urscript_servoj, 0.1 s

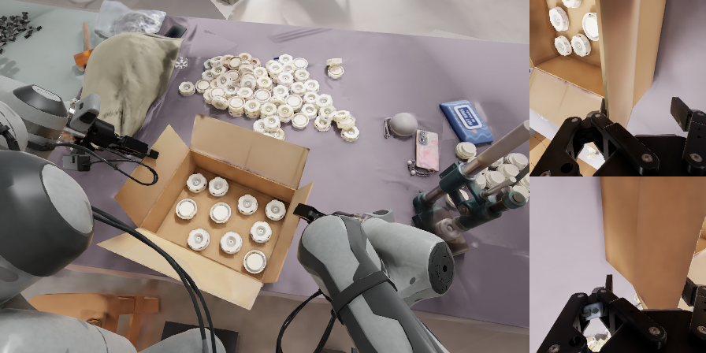R joints -5 -31 52 -164 99 158 -21, 351 3 193, 41 44 -80, 20 81 55, 75. L joints 32 15 6 -116 -37 107 71, 483 455 187, 12 -61 -79, 26 78 -57, 75. Camera 127 85 848, 45 5 -89, 12 -99 0
servoj([-0.0822, -0.5410, 0.9080, -2.8618, 1.7290, 2.7628, -0.3678]) # right
rq_move(36) # right
servoj([0.5624, 0.2687, 0.1052, -2.0312, -0.6394, 1.8756, 1.2342]) # left
rq_move(35) # left

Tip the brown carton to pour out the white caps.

servoj([-0.0820, -0.5392, 0.9079, -2.8618, 1.7302, 2.7638, -0.3681]) # right
rq_move(154) # right
servoj([0.5676, 0.2701, 0.1102, -2.0315, -0.6394, 1.8763, 1.2231]) # left
rq_move(154) # left
